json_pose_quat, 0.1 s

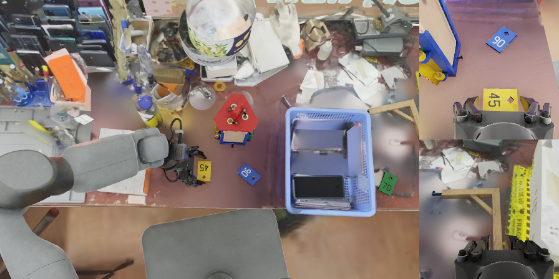R 353 -696 51, 57 2 -82, 4 -100 0, 33. L 388 -10 11, -11 -48 -87, -98 21 1, 76. Camera 177 11 1228, 24 -4 -97, -18 -98 0
{"right": {"position": [0.353, -0.696, 0.051], "rotation": [0.007, -0.954, -0.018, -0.299], "gripper": 0.033}, "left": {"position": [0.388, -0.010, 0.011], "rotation": [0.202, 0.609, -0.751, 0.156], "gripper": 0.076}}

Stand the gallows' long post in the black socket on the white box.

{"right": {"position": [0.348, -0.696, 0.034], "rotation": [0.006, -0.955, -0.021, -0.294], "gripper": 0.032}}
